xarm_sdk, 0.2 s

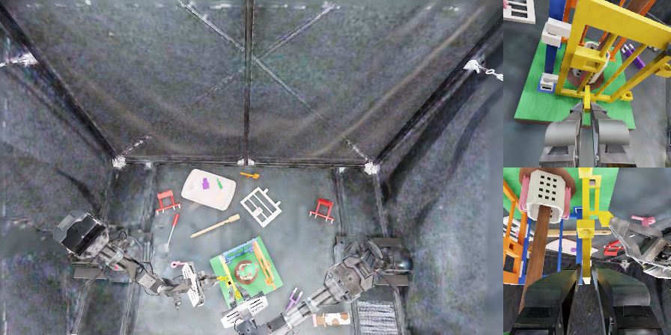R -125 29 181, 66 33 -68, -45 89 0, 9. L -93 98 91, 16 -78 -60, -84 -43 33, 6. Camera -197 -1 1249, 44 -2 -90, 2 -100 3
right.set_servo_cartesian([-124.9, 29.0, 181.0, 179.8, 47.3, -153.4])
right.set_gripper_position(120)
left.set_servo_cartesian([-93.2, 97.8, 90.7, 151.1, -46.3, -41.3])
left.set_gripper_position(78)

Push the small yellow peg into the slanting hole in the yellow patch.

right.set_servo_cartesian([-125.0, 28.9, 181.0, 179.7, 47.3, -153.4])
right.set_gripper_position(110)
left.set_servo_cartesian([-94.2, 91.5, 90.0, 149.9, -46.7, -40.0])
left.set_gripper_position(0)
